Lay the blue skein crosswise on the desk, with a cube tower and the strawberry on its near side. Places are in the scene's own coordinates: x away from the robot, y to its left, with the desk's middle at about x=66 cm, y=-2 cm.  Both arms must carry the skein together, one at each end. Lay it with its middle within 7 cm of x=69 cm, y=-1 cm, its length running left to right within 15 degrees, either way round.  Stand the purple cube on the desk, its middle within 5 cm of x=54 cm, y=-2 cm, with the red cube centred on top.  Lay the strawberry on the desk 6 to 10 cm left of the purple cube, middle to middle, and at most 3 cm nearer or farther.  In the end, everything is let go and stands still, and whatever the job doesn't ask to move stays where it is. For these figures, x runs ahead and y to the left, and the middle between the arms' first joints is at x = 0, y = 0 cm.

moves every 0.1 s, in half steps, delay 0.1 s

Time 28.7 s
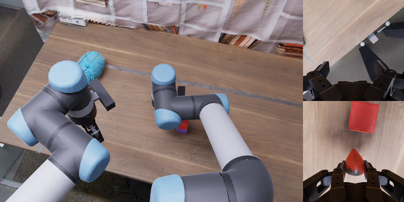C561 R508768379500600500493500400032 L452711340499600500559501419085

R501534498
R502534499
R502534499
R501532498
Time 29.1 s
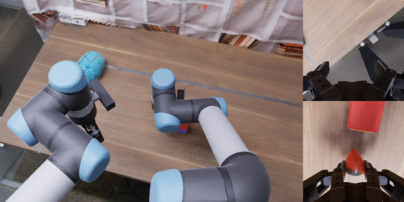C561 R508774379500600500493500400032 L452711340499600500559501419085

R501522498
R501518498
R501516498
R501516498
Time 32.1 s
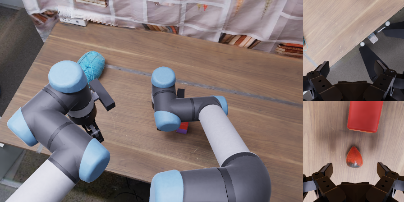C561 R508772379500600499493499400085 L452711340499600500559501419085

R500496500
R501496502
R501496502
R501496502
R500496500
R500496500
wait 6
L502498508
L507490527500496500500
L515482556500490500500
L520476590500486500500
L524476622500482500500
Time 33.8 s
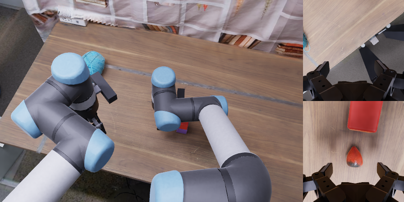C561 R508771379500600499493499400085 L454708349499600500563501422085

L521480652500478500500
L515492674500474500500
L502508696499474498500
L489530708499472498500
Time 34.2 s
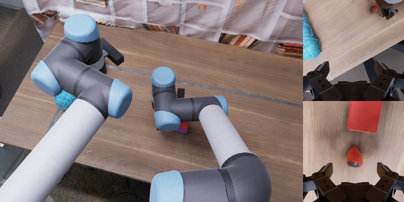C561 R508771379500600499493499400085 L457706379499600500573501432085

L472550714500472500500
L457570712500470500500
L440586704500472500500
L428598689500474500500
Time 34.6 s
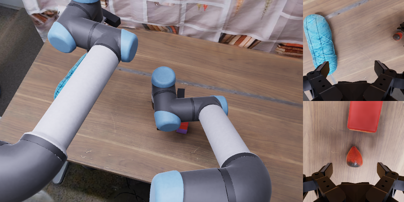C561 R508771379500600499493499400085 L450718418500600500585500447085

L420602666500476500500
L419604639500478500500
L426592611500482500500
L442574577500488500500
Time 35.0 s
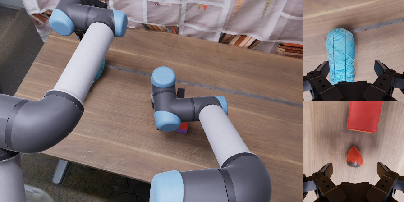C561 R508771379500600499493499400085 L438734442500600500590500457085

L463548547500492500500
L483522521
L496508507
hold
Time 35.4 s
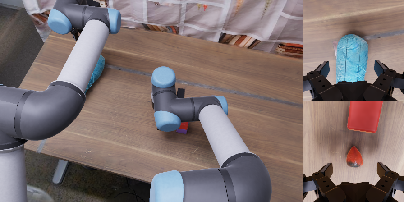C561 R508771379500600499493499400085 L432741450500600500592500462085

hold
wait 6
R494498508501496498500
R476494527506484492500
R448488555510468485500
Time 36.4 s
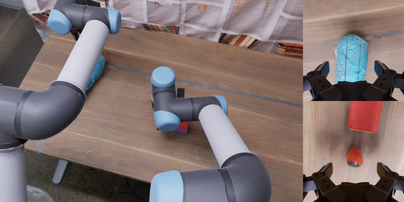C561 R508771380501600500494500400085 L432742451500600500592500462085

R414484581515454477500
R381478598517442471500
R345472603521434463500
R317466598522428459500
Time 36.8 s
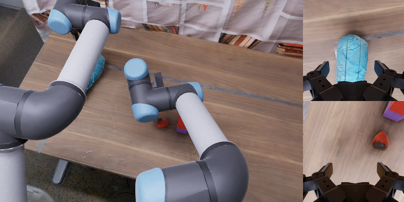C561 R492766395514598512524509403085 L432742451500600500592500462085

R290462582526428458500
R274458560526430456500
R267456534526434458500
R273454510524440458500
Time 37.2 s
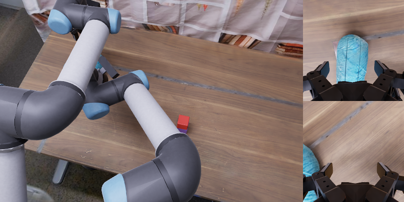C561 R454757409528588538566511426085 L432742451500600500592500462085

R294460488521448463500
R325468472519458470500
R366478469515468477500
R415490477509480485500
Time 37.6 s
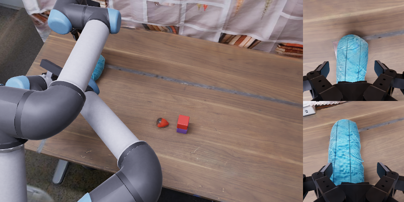C561 R415748406530574560589502454085 L432742451500600500592500462085

R460502490504492493500
R489508497
R498510499
R498510499
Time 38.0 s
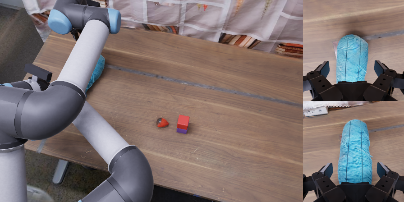C561 R411747405530572563590500457085 L432742451500600500592500462085

R498510499
R498508499
R498508499
R496508499
R496508499
R498508499
R498510499
R498508499
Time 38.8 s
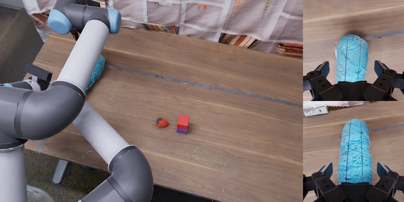C561 R411747405530572562590500457085 L432742451500600500592500462085

R498506499
R498508499
R498506499
R498506499
R498506499
R498506499
R496504499
R496504499
R498504499
R499506498
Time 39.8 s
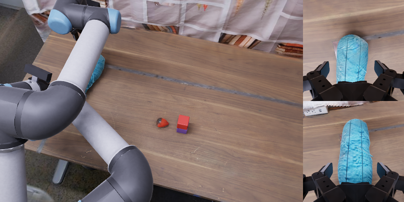C561 R411747405530572563590500457085 L432742451500600500592500462085

R498506499
R498504501
hold
R498504499
R499504498
R500512500 L500512500
R500518500 L502522499500502500500
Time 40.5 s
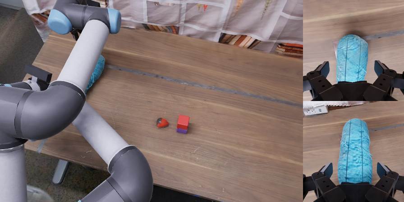C561 R411748405530572562590500457085 L432742451500600500592500462085

R500520500 L502532499
R500524500 L502534499
R500526500 L504536499498504501500
R500528500 L504536499
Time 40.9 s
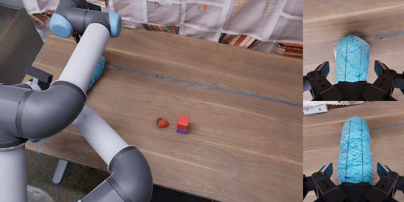C561 R411750405530572563590500457085 L432747451500600500592500461085

R501530498 L504536499
R499530498 L504536499500502500500
R500530500 L506536498
R500530500 L505538497500504500500
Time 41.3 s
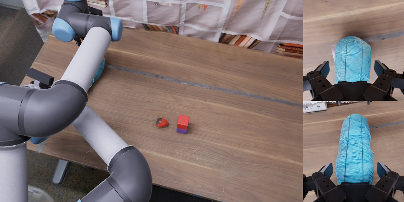C561 R411754405530572563590500457085 L432753451500600501591500460085

R500530500 L505538497
R499530498 L503536497498504499500
R500532500 L503534497
R502536499 L503532497
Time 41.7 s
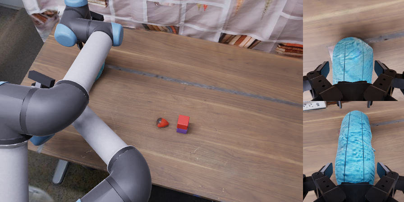C561 R411757405530572563590501457085 L432758451500600500591500458085

R502536499 L503528497
R501532498 L501524498
R500520500499498498460 L503514495500502500460
R500514500499498498460 L503506495500502500460
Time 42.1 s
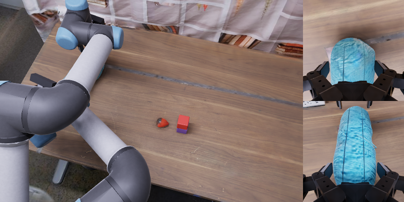C561 R411761405530572563590500457083 L432763452500600500591500458083

R500510500499498498460 L503502495500502500460
R499510498499500498460 L501498498500500500460
R501510498498500499460 L501496498500500500460
R502510499498500499460 L501498498498500501460
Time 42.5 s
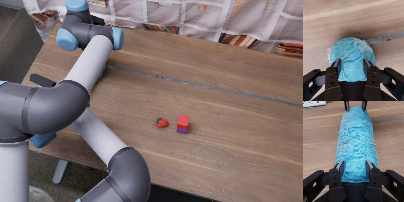C561 R411760405529572563591500458035 L432763452500600501591500458035

R502510499498500501472 L501498496498500501472
R502508499500500500473 L501498496498500501473
R502510499499500498473 L501498496500500500473
R502508499499500498473 L501498496
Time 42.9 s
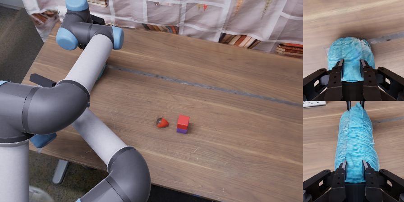C561 R411760405529572563591500458027 L432763452500600500591500458028

R502508499 L501498496
R502508499 L501496496
R502496499 L501484496
R502484499 L501474496
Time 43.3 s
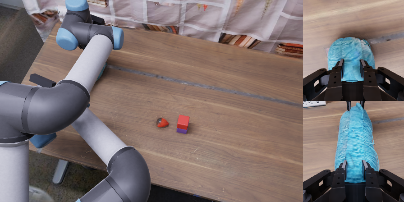C561 R411760405529572563591500458027 L432762452500600500591500458028

R502472499 L501464498
R501466502 L501462498
R501474502 L502470499
R499472502 L502470499
